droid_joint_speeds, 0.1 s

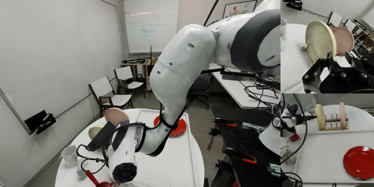R joints 20 63 -1 -84 -93 120 -70, 742 64 197, 59 -71 -39, -50 -70 51, 45. Camera 424 460 670, 30 -84 -44, -95 -30 -7

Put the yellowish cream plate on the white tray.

[-0.11, 0.21, -0.03, 0.29, -0.03, 0.10, -0.08, 0.50]
